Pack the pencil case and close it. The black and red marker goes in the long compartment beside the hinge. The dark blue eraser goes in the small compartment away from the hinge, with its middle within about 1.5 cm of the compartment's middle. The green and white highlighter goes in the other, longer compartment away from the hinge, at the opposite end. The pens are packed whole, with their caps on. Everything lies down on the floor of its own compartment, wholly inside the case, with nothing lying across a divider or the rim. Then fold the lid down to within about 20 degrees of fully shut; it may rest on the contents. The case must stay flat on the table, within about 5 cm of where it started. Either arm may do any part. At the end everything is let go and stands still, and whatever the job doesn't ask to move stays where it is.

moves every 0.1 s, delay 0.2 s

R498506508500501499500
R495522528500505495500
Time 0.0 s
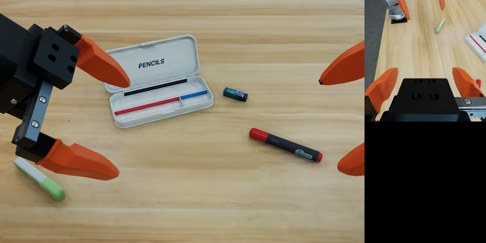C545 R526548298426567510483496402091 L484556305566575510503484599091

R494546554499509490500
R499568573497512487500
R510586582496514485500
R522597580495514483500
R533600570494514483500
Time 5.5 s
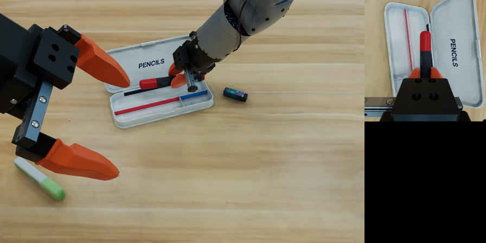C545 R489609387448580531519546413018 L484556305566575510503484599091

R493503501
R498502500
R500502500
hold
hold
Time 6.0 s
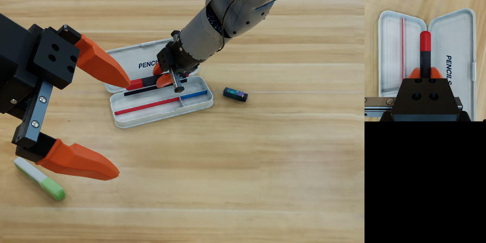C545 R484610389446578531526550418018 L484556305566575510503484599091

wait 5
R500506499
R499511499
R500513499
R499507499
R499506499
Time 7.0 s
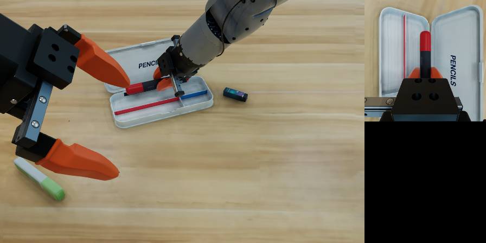C545 R484613388446579531526550418018 L484556305566575510503484599091

R499508500
R500507500
R500504500
R500503500
R500503500500500500514
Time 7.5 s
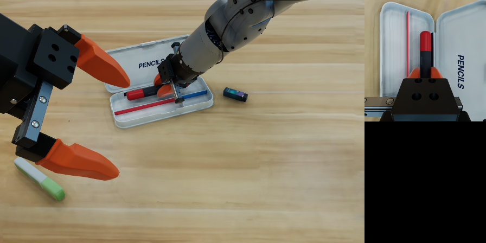C545 R484616388446579531526550418018 L484556305566575510503484599091

R500501500500500500505
hold
hold
hold
hold
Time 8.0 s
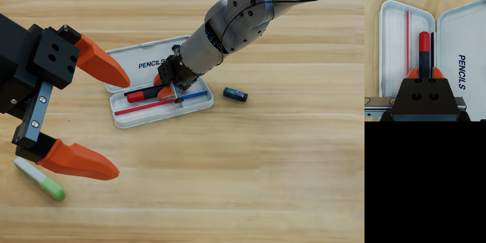C545 R484617388446579531526550418023 L484556305566575510503484599091

hold
R500494500
R500488500
R499483500
R499488500
R499489500500500500514
R500487500500500500514
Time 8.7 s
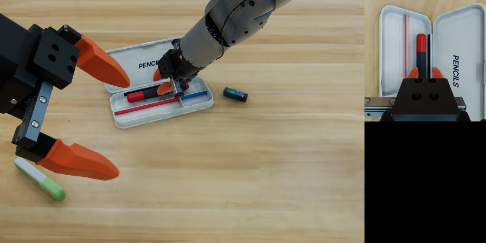C545 R484613388446579531526550417022 L484556305566575510503484599091

R499489501500500501508
R499495500
hold
hold
hold
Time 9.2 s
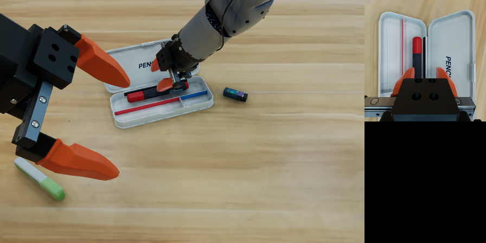C545 R483610388446578530526550418035 L484556305566575510503484599091

R505500501498502500500
R518502502493509500500
R534503504488517501500
R547504505483523501500
R555504504480528501500
R558503501479530501500
R556502497480530501500
